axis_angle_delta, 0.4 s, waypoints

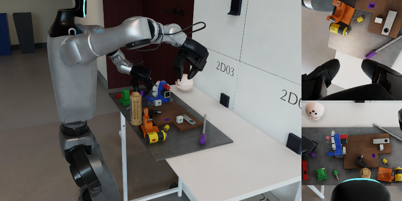R 331 -163 221, -23 -7 -97, 93 26 -24, 34, tips -16 63 128, -16 106 125, -50 44 59. L 329 240 18, 3 4 -100, 75 -66 -1, 29, tips 9 66 123, 12 102 130, 46 41 54. Camera -90 -920 514, 34 85 -40, 93 -37 1

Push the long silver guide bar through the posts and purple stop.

right position: 0.0 0.0 0.0; rotation: 0.29 -0.61 -0.73 0.3; gripper: 4.0; thumb: 0.0 0.0 0.0; index: 0.0 -0.1 0.0; middle: 0.0 0.0 0.0
left position: 0.1 -0.3 0.2; rotation: -0.73 -0.38 0.57 1.3; gripper: 0.0; thumb: -0.1 0.5 -0.1; index: -0.1 -0.5 -0.1
